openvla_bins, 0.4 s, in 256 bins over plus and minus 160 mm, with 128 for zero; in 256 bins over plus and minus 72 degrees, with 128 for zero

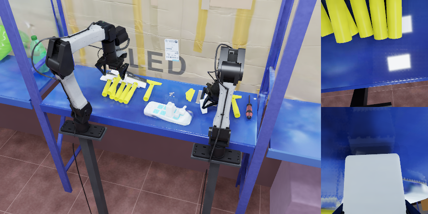R 209 -16 1446, -56 68 47, 12 63 -77, 42. L -223 -153 1414, 2 71 70, 92 26 -29, 98. Camera 979, 0 -76 -65

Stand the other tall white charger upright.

127 137 135 128 129 132 69 128 128 128 128 128 128 255
